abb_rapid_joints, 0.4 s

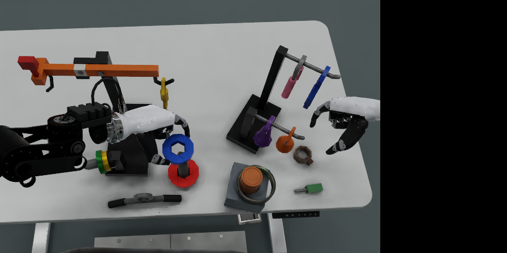R joints 51 -69 32 68 -96 45 36, 377 -351 189, -28 76 -58, 96 22 -18, 64, tips -69 101 190, -73 184 203, -73 119 151, -92 124 140, -112 128 130. L joints -81 22 9 -82 57 -4 1, 380 -38 171, -51 -61 -61, 78 -63 -2, 68, tips 48 98 184, 50 198 192, 53 127 144, 74 131 135, 95 135 126. Camera 82 -48 894, 44 -3 -90, -7 -100 0
T_ROB_R: MoveAbsJ [50.7,-68.6,32.1,67.9,-96.2,45.0,35.9], vmax, fine, tool0;
T_ROB_R: g_MoveTo 63.6;
T_ROB_R: Set_thumb [-68.7,101.3,189.7];
T_ROB_R: Set_index [-72.9,183.5,203.3];
T_ROB_R: Set_middle [-72.6,119.0,151.0];
T_ROB_R: Set_ring [-92.1,123.8,140.1];
T_ROB_R: Set_little [-111.7,128.4,129.9];
T_ROB_L: MoveAbsJ [-80.6,22.2,8.7,-81.9,57.1,-4.4,1.2], vmax, fine, tool0;
T_ROB_L: g_MoveTo 67.8;
T_ROB_L: Set_thumb [47.8,98.3,184.3];
T_ROB_L: Set_index [49.7,198.0,192.5];
T_ROB_L: Set_middle [53.1,126.6,143.5];
T_ROB_L: Set_ring [74.0,130.9,134.8];
T_ROB_L: Set_little [94.5,134.5,126.3];

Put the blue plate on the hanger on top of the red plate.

T_ROB_R: MoveAbsJ [29.3,-64.7,32.7,69.5,-82.1,16.4,15.7], vmax, fine, tool0;
T_ROB_R: g_MoveTo 57.8;
T_ROB_R: Set_index [-73.2,182.3,203.5];
T_ROB_L: MoveAbsJ [-80.1,20.5,8.5,-81.3,56.9,-3.6,2.2], vmax, fine, tool0;
T_ROB_L: g_MoveTo 22.7;
T_ROB_L: Set_thumb [47.7,98.2,184.3];
T_ROB_L: Set_ring [73.9,130.9,134.8];
